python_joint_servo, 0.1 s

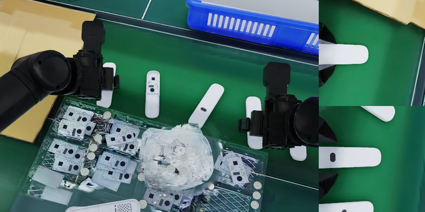R joints -92 -19 120 -66 -135 28 -31, 602 -96 -4, 41 8 -91, 20 -98 0, 54. L joints -58 40 -59 -67 103 42 48, 625 318 -8, 49 12 -87, 24 -97 0, 36. Camera 145 22 762, 50 15 -85, 29 -96 0
right.servo_j([-1.606, -0.339, 2.097, -1.157, -2.360, 0.487, -0.544])
right.gripper.move(0.054)
left.servo_j([-1.017, 0.706, -1.037, -1.163, 1.798, 0.724, 0.840])
left.gripper.move(0.036)

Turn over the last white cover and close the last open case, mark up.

right.servo_j([-1.622, -0.349, 2.091, -1.181, -2.371, 0.493, -0.560])
right.gripper.move(0.074)
left.servo_j([-1.016, 0.709, -1.035, -1.166, 1.800, 0.724, 0.843])
left.gripper.move(0.026)
